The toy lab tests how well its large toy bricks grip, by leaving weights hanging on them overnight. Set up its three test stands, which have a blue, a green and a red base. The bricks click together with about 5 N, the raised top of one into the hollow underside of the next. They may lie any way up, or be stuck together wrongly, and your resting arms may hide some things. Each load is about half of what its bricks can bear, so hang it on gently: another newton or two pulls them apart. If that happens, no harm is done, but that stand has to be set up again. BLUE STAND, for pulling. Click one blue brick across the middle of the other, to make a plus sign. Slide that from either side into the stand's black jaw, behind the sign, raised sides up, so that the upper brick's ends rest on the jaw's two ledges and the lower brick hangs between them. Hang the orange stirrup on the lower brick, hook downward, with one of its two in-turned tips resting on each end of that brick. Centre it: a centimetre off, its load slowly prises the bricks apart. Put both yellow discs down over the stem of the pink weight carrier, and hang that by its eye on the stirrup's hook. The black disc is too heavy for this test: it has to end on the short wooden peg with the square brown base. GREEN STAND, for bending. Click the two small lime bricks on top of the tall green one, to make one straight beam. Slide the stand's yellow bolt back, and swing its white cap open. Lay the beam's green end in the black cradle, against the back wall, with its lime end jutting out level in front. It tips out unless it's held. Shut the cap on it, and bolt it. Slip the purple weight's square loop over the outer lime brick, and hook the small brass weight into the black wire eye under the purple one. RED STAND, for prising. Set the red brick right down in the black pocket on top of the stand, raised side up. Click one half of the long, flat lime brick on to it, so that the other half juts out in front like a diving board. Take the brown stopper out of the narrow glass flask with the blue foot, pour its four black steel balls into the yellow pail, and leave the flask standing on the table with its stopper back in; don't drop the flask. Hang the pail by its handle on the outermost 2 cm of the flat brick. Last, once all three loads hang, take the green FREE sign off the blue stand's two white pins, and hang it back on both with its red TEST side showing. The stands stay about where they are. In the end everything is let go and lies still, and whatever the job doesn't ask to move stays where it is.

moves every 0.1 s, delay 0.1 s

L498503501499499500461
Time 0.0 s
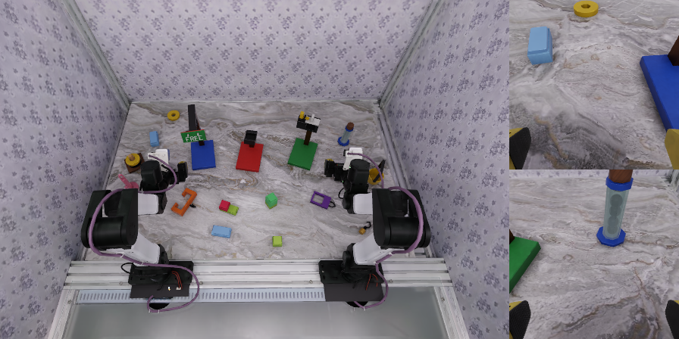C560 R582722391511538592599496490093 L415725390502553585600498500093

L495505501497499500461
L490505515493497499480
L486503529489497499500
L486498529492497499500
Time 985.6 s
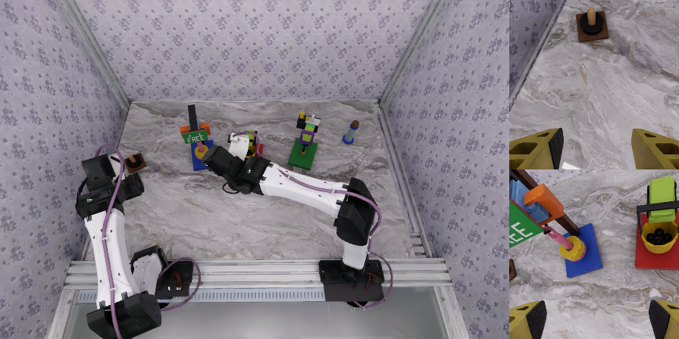C560 R475688371479558578592538497070 L400690348484582555594496533047

R475491495501504526500 L500495497
R477488495500502524500 L500495497
R479487495499500522500 L500495497
R479486494498499521495 L500495497
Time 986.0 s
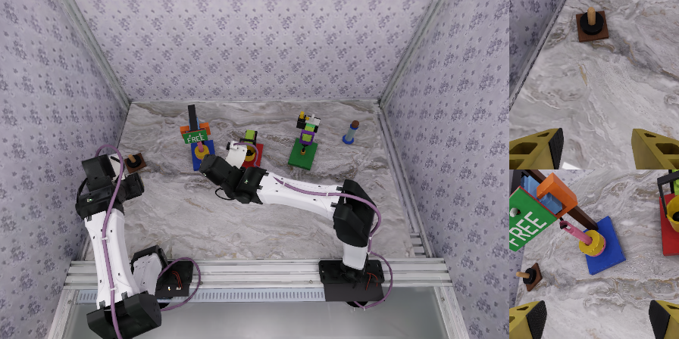C560 R469689369471553580583556493070 L400690347484582555594496533047

R477487493497499524500 L500495497
R475487493497499527500 L500495497
R478500495497498519500 L500495497
R481511498496498511500 L500496498
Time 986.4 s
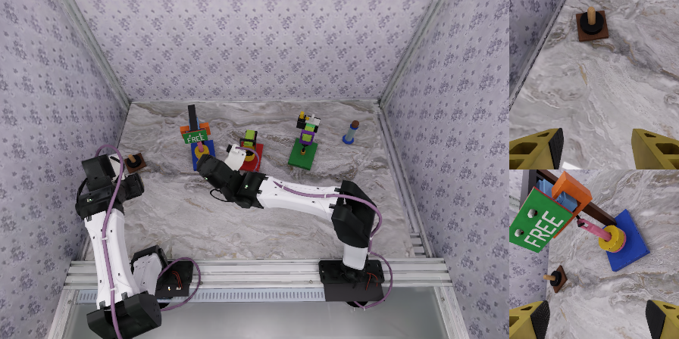C560 R465689368465548580572568490066 L400690347484582555594496533047

R480508500496498514500 L500497498
R477508500496498519500
R484511505496499515500
R491510511497500509500
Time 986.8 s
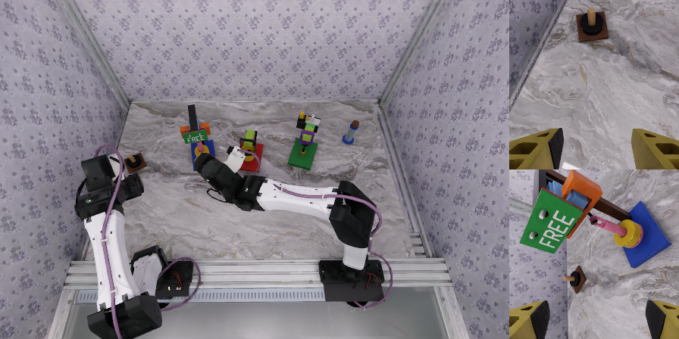C560 R461688369460543581561578489066 L400689347484582555594496533047

R489506513497500513500
R486505513497500518500
R483505515496499523500
R481504516496498525500
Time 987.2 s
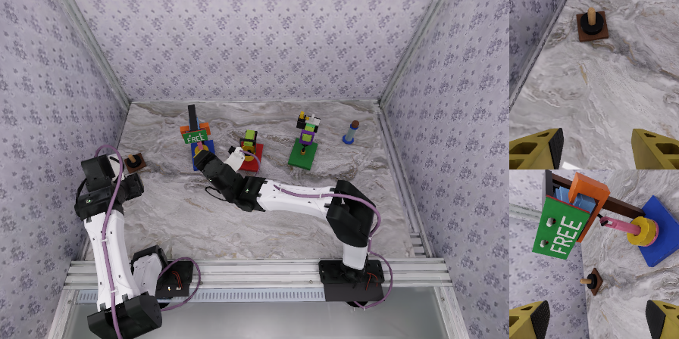C560 R459687371455537582546588486066 L400689347484582555594496533047

R482500516497497526500
R483496515498496527500
R487497512499497519500
R490499509499498512500
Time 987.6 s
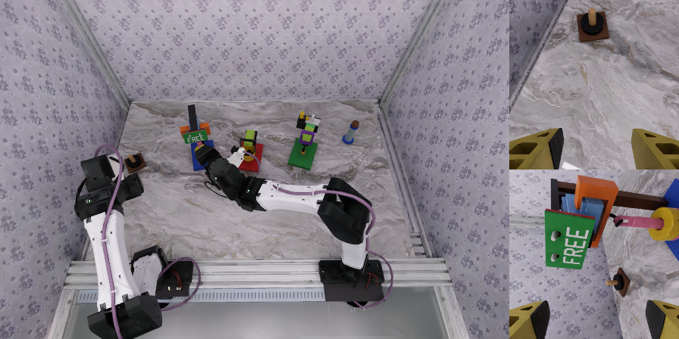C560 R457686375450528582527595484066 L400689347484582555594496533047

R490500509499497511500
R490503511499496512500
R488500510499496511500
R488499507500496508500
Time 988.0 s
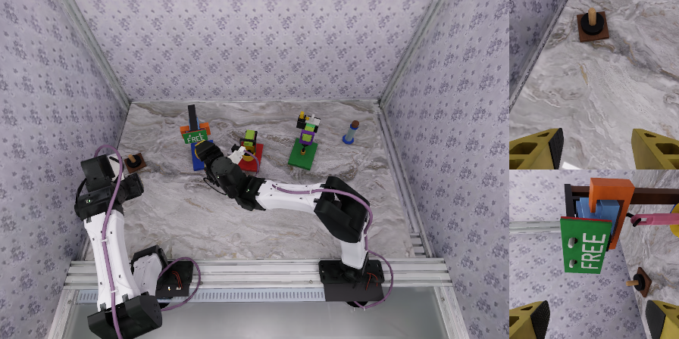C560 R455682378448521583513598484066 L400689347484582555594496533047

R488496503501496505500
R488495502501496504500
R487498504500496504500
R486500507500496504500
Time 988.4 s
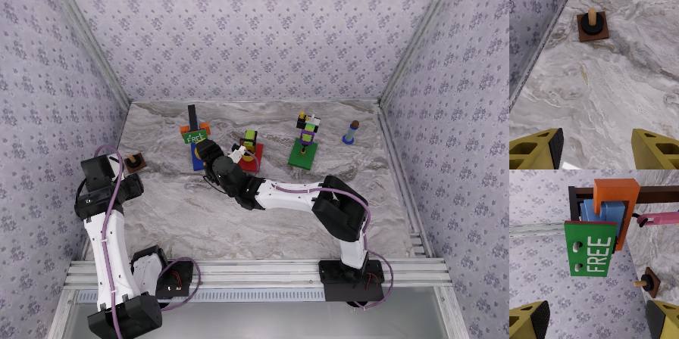C560 R455681378448519583510598484066 L400689347484582555594496533047

R485501509500496505500
R485497508500496503500
R485493508500496502500
R487492507500496502500
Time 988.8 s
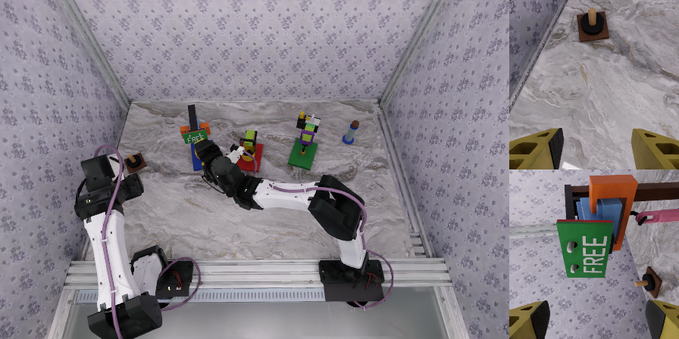C560 R453681379447518583508598484066 L400689347484582555594496533047

R489497506499495500500
R492506505498496498500
R492508504498496498500
R492508504498496498500
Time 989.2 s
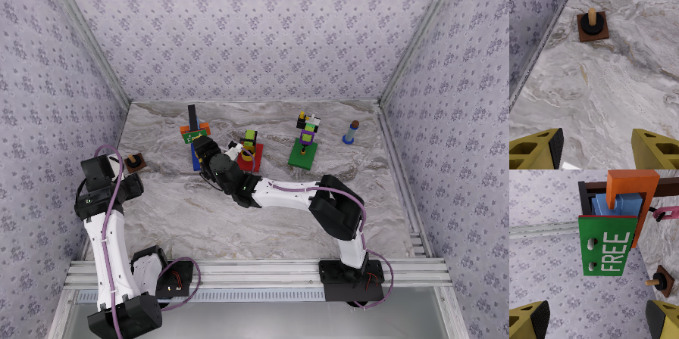C560 R452678379447516583505599485066 L400689347484582555594496533047

R492508505499496498500
R492508504499496498500
R492508504499496498500
R492508505499496498500
R492508504499496498500
R492508504499496498500
R492508504499496498500
R492508505499496498500
R492508505499496498500
R493507504499496498500
R494504503499497498500
R494503503499497498500
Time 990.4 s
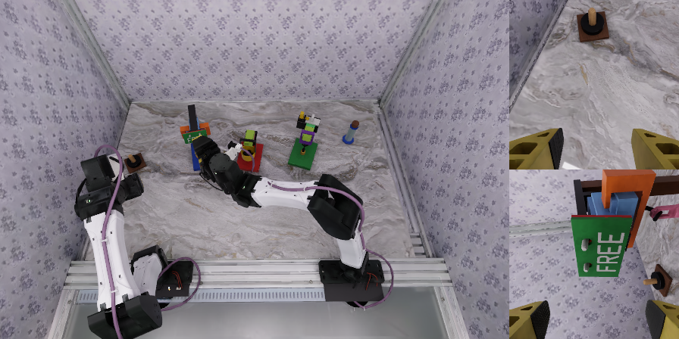C560 R452679380446516582506599484066 L400689347484582555594496533047

R495503503499497498500
R495504503499497498500
R495506503499497498500
R496505503499497498500
R496505503499497498500
R496505503499497498500
R496505503499498498500
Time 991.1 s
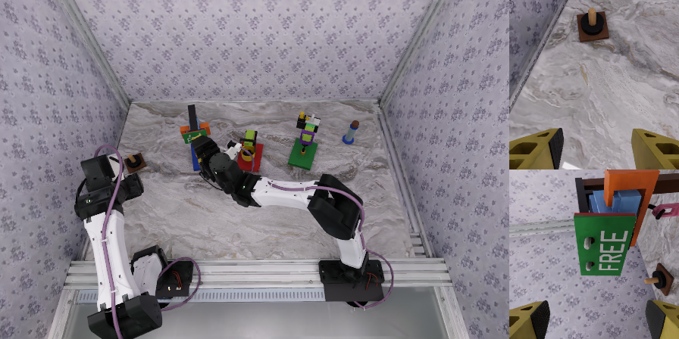C560 R452679380445516582506599484066 L400689347484582555594496533047

R496506503499498498500
R496505503
R496505502
R496505502
R496505502
R496505502
R496505502
R496505502
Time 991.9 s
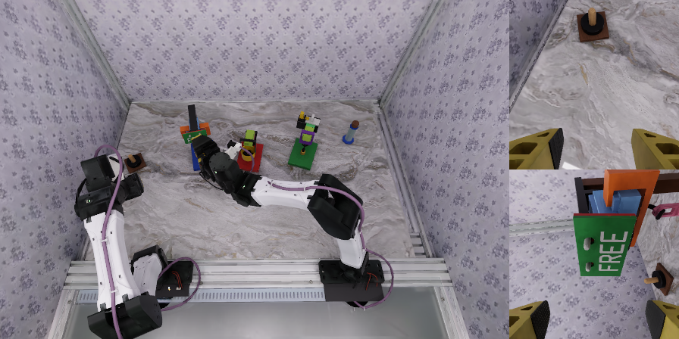C560 R451679380445516582506599484066 L400689347484582555594496533047

R497504502
R499503501
hold
R493501508500500501500
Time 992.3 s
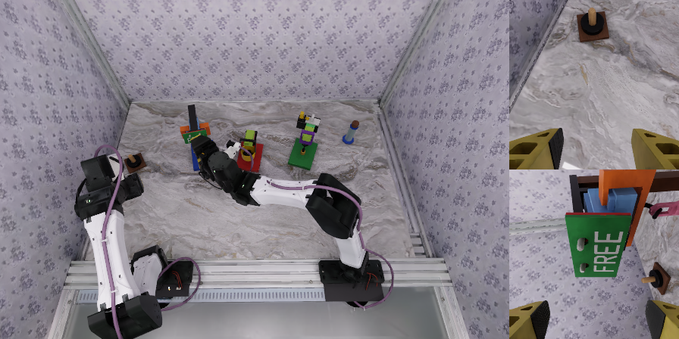C560 R451680380444518581507598483066 L400689347484582555594496533047

R488502515
R489503515500501502500
R491505513
R491503510500500502500
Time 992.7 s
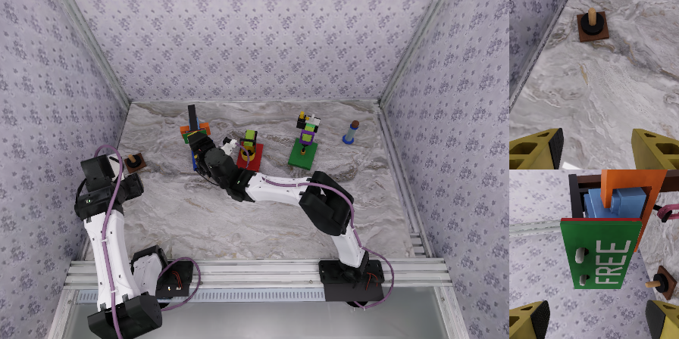C560 R447681385445517582506598484066 L400689347484582555594496533047

R490500510
R493500508
R495499507
R495499506
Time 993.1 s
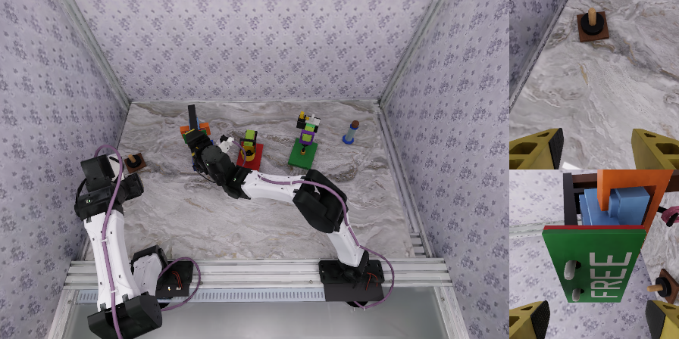C560 R445682388445516582505599484066 L400689347484582555594496533047

R494500507500500502500
R494502507
R494503507
R496502505
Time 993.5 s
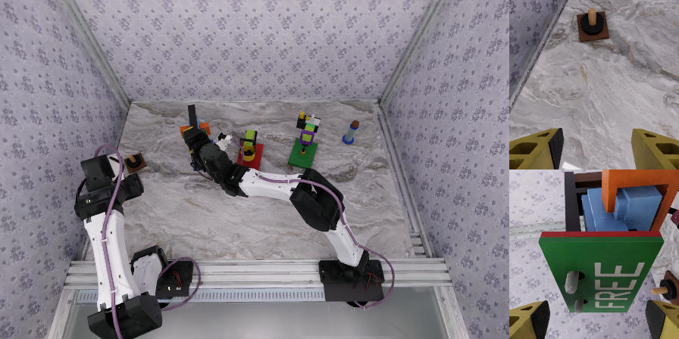C560 R443682390445515582504599484066 L400689347484582555594496533047

R498500503
hold
hold
hold
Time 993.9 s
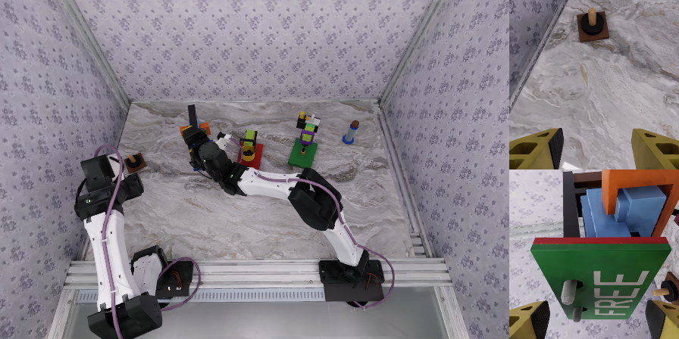C560 R442682391444515582504599484066 L400689347484582555594496533047

hold
hold
hold
R500500500500500500466
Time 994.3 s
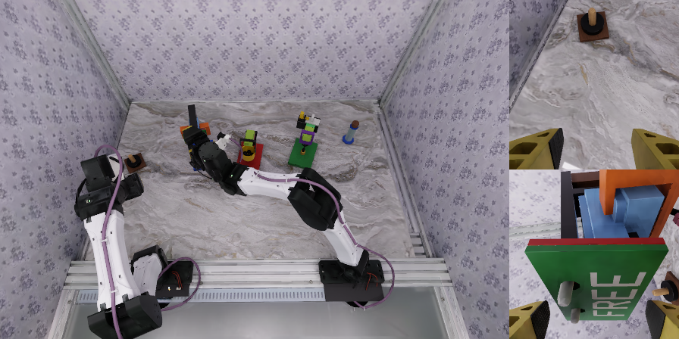C560 R442682391444515582504599484066 L400689347484582555594496533047

R500500500500500501466
R500500500500500500483
R500503499500500500489
R500503499500500500489
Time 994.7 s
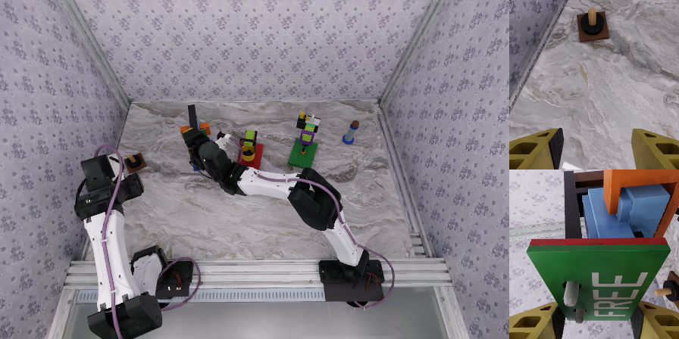C560 R442682391444515582503599484043 L400689347484582555594496533047

R500503499500500500489
R500503499
R500503499
R500503499
R500503500
R500503499
R500503499
R500502500
R500503499
R500503499
R500502500
R500503500
R500502499
R500502499
R500502499
R500502500
R500503500
R500502499
R500502499
R500503500
R500502500
R500502499
R500503499
R500503500
R500503500
R500502499
R500502499
R500503500
R500503499
R500502499
R500502500
R500503499
R500502500
R500502499
R500502500
R500502499
R500502499
R500502500
R500502500
R500502499
R500502500
R500502499
R500502500
R501501499
R501500499
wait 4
R501500497500498500490
R501500495
R502500493500496500490
R502499492500496500490
R502499492499496500490
R503499492499497499490
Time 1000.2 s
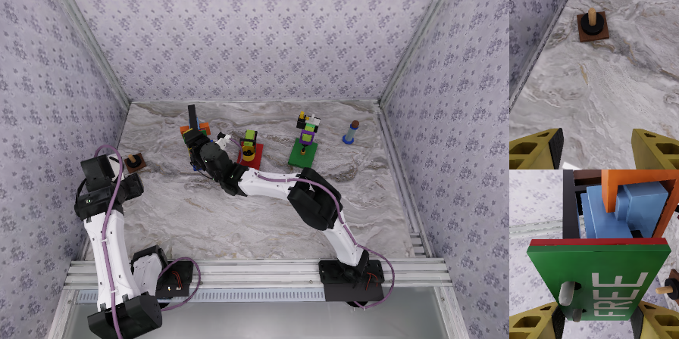C560 R442682391443513581501599485043 L400689347484582555594496533047

R503500492499497498490
R503500493498498498490
R502500493498498497490
R502500493498498497490
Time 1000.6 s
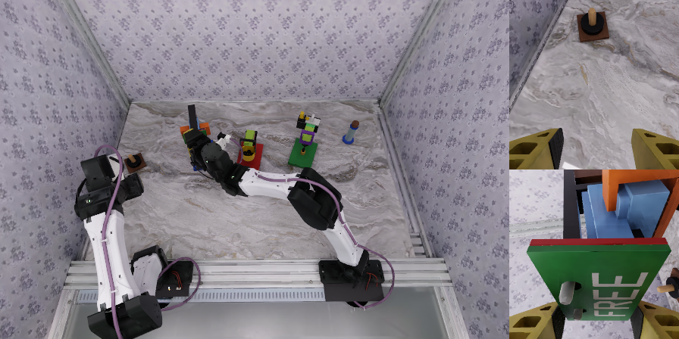C560 R442682390442512580500599485043 L400689347484582555594496533047

R503500493498498497490
R503500493498498497490
R502500493498498497490
R502500493498498497490
R502500493498498497490
R503500493498498497490
R502500493498498497490
R503500494498499497490
R502500495498499497490
R503500495498499497490
R503500496498499497490
R503501496498499497490
R503500495498499497490
R503500495498499497490
R503500495498499497490
R503500495498499497490
R503500495498499498490
R502500497
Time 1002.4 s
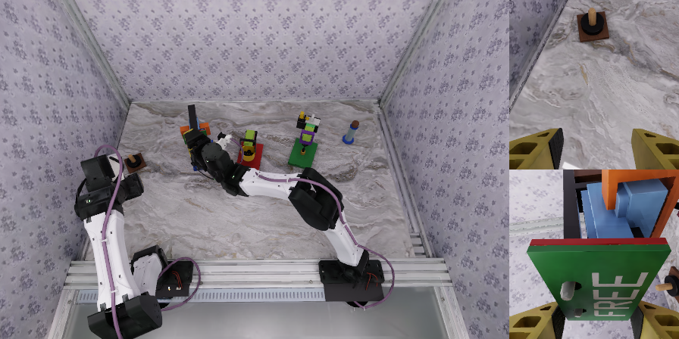C560 R443682390441513580502599484044 L400689347484582555594496533047

R502500498
R501500500
hold
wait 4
R500500497500501500490
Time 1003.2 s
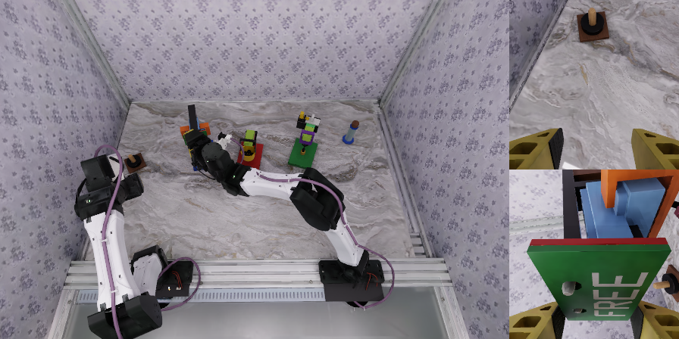C560 R443682389441515579503599484044 L400689347484582555594496533047

R499499495501503500490
R500499490501503500490
R501498485
R503498475
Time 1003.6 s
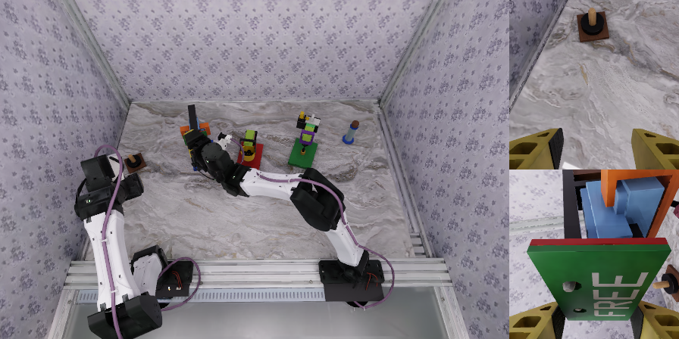C560 R443681388441515580503599484044 L400689347484582555594496533047

R504499468
R505502464500498497490
R507495465501495496490
R507484479503497499490
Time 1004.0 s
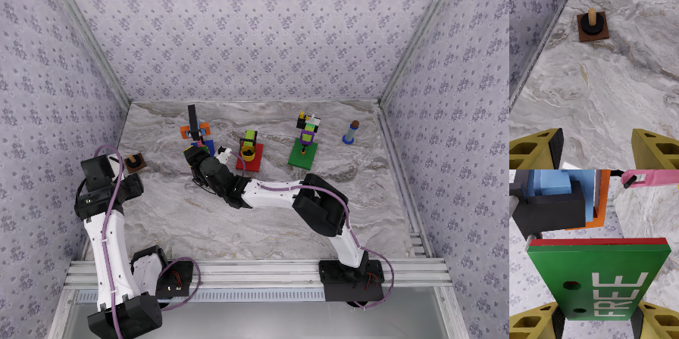C560 R444691375440525576514597479044 L400689347484582555594496533047

R511484481506494496490
R513491479507491491490
R522501479507488485490
R526502483507487484490
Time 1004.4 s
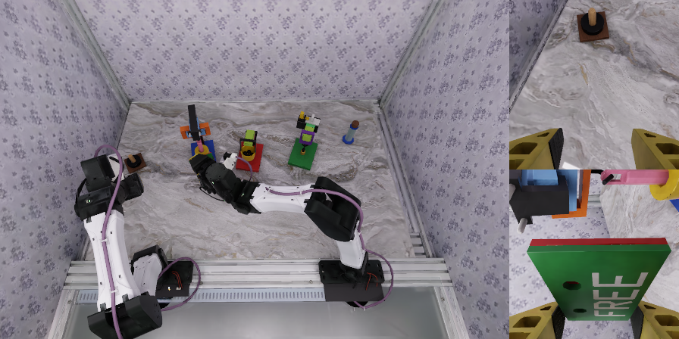C560 R450692370439531573523595479044 L400689347484582555594496533047

R519496490507490489490
R518500493506488489490
R520506494506486488490
R527513493504482485490
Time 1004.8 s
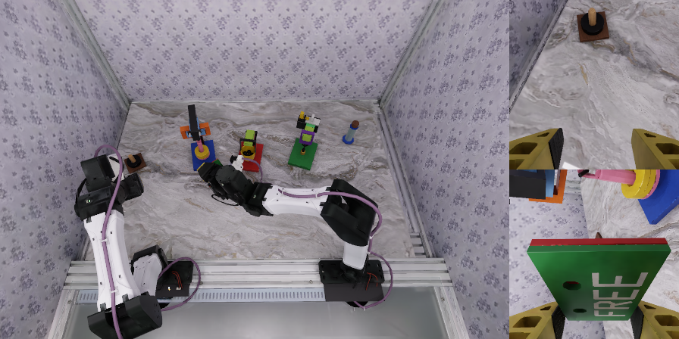C560 R459698364436542564542589484044 L400689347484582555594496533047

R529513493504480485490
R529511493503478487490
R529512492502477488490
R518506493502481492490
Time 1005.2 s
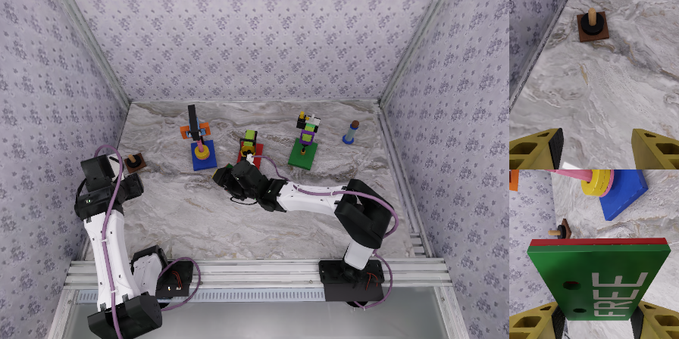C560 R471706362435556551559580489044 L400689347484582555594496533047

R519505492501480494490
R522506490500478495490
R520502492501481497490
R523500490500480499490
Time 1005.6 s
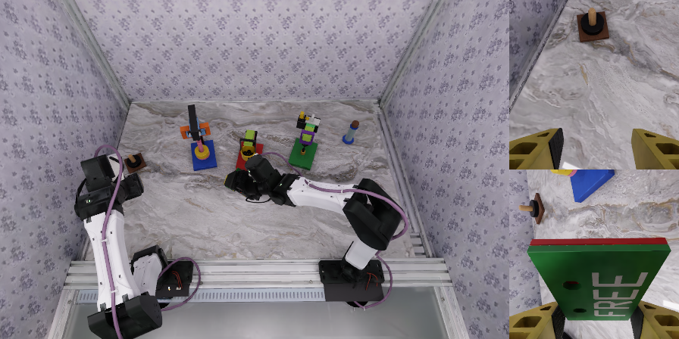C560 R481712359433565537568573494044 L400689347484582555594496533047

R524500486499477501490
R522498487499479502490
R524495485498479504490
R525493479497477507490
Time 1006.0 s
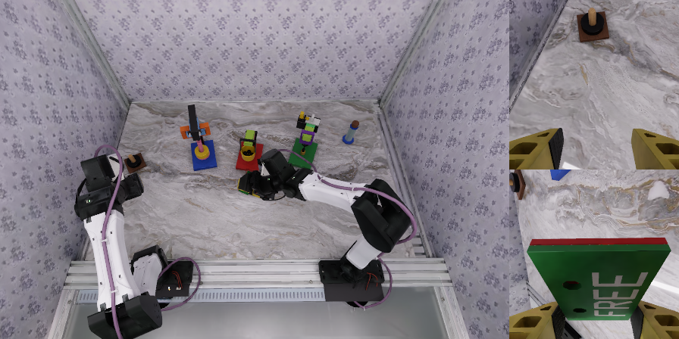C560 R489714356430568523570572499044 L400689347484582555594496533047

R522492480497479508490
R522488479497481511490
R519485477497482513490
R518484478498483514490
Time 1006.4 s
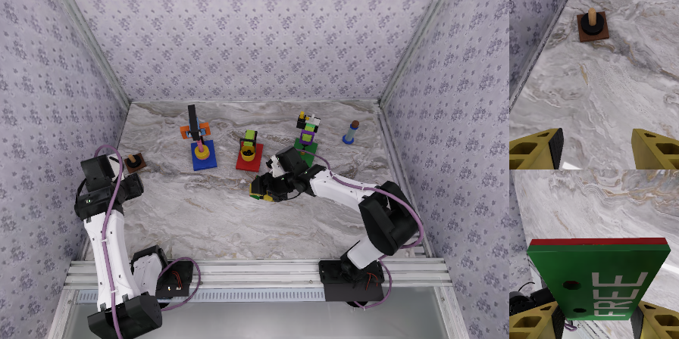C560 R500714350424565505565576502044 L400689347484582555594496533047

R512484483499486512490
R509482486501487514490
R509480487501489515490
R511477488501490517490
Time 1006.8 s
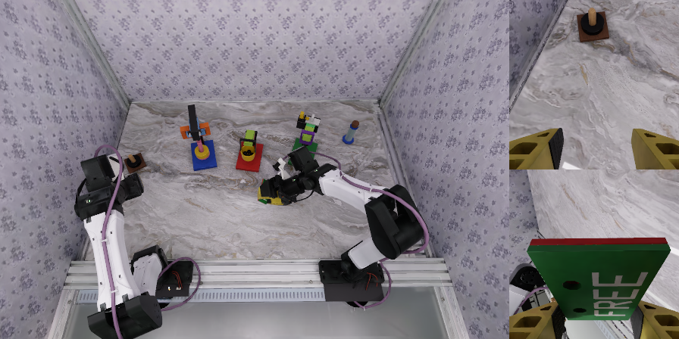C560 R505711346419559496559581504044 L400689347484582555594496533047

R511475489501490518490
R505480491502492515490
R501485493503493511490
R498489495503495508490
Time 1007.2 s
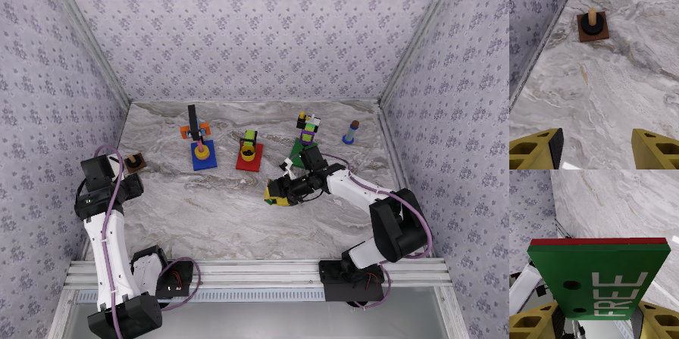C560 R509707343413548490548587504044 L400689347484582555594496533047

R497490499504496506490
R497491501504497505490
R498491501504497505490
R498491501504497505490
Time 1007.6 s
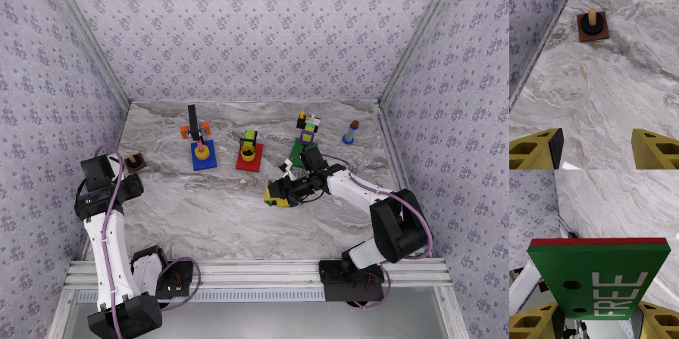C560 R509706343413548489547588504044 L400689347484582555594496533047

R497491501504497505490
R497491502505497505490
R497491502505497505490
R497491502504497505490
R497491502504497505490
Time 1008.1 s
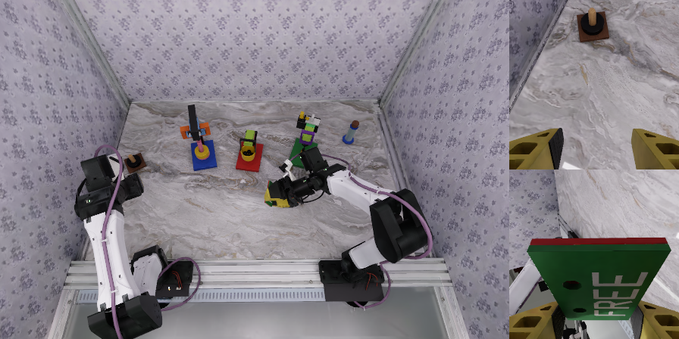C560 R509706342413548489547588504044 L400689347484582555594496533047

R497491503504498505490
R497491503505498505490
R497491503505498505490
R497491503505498505490
R497491503504498505490
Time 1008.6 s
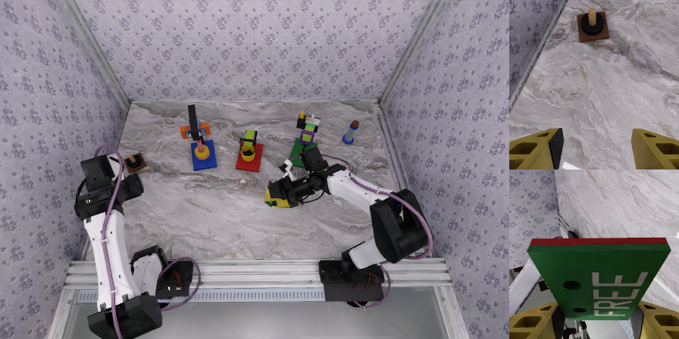C560 R509706342413547489547588504044 L400689347484582555594496533047

R497492503504498505490
R497492503504498505490
R497493504504498504490
R497493504504498504490
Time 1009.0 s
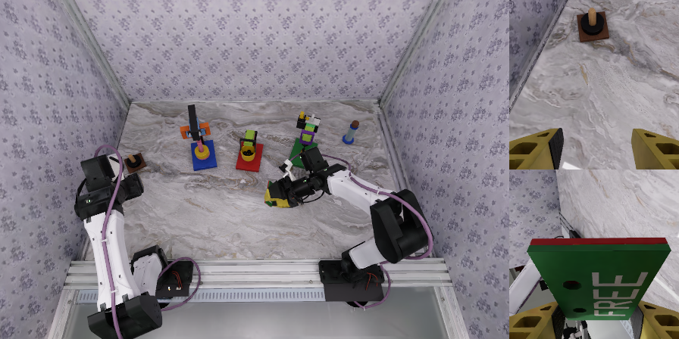C560 R509706342412547489547588504044 L400689347484582555594496533047

R497493504505498504490
R498493504505498504490
R497493504504498504490
R497493504504498504490
R497493504504498504490
R498494504504498504490
R498494504504498504490
R498494504504499504490
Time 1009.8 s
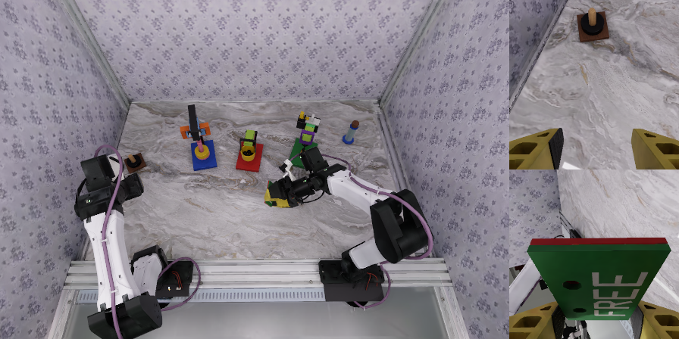C560 R509706342412546488546589505044 L400689347484582555594496533047

R498494504504499504490
R498494504504499504490
R498494504504499504490
R498494504504499504490
R498494504504499504490
R498494504504499503490
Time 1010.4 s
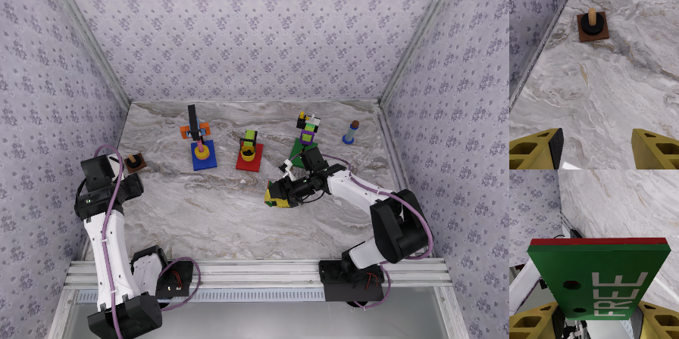C560 R509705342412546488545589505044 L400689347484582555594496533047

R498495504503499503490
R498497503503499502490
R498497503503499501490
R498498503
